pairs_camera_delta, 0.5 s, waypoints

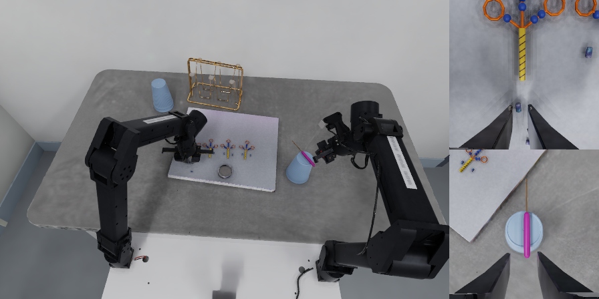R 291 6 796, -25 17 95, 87 -39 30, 23. L -126 45 966, -1 50 87, 100 5 -2, 12. Camera 853, 2 -57 -82

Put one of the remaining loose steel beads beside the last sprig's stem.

R: position x=+0 y=+0 z=+0 grip=+1 | L: position x=-2 y=+3 z=+7 rotation rx=+0.6 ry=-1.1 rz=-0.7 grip=-12
